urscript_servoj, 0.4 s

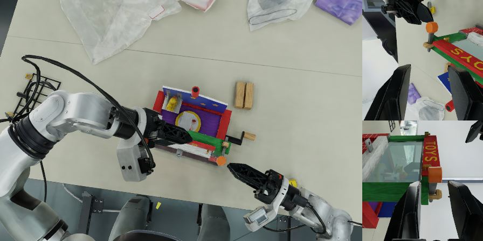R joints -6 -61 -8 -5 -18 -69 11, 220 -109 198, 33 94 -2, 0 2 100, 25. L joints -116 71 -82 2 -33 -46 -57, 242 4 280, 1 -77 -64, -6 63 -77, 35. Camera 141 -16 837, 24 4 -97, 17 -98 0
servoj([-0.1083, -1.0599, -0.1400, -0.0877, -0.3192, -1.1957, 0.1964]) # right
rq_move(176) # right
servoj([-2.0183, 1.2478, -1.4394, 0.0291, -0.5789, -0.7999, -0.9869]) # left
rq_move(146) # left

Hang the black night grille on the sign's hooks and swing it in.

servoj([0.3454, -1.0802, -0.3591, -0.3910, -0.1501, -1.0218, 0.2081]) # right
rq_move(71) # right
servoj([-1.7757, 1.3632, -1.3978, 0.1144, -0.5188, -1.0104, -0.6802]) # left
rq_move(148) # left
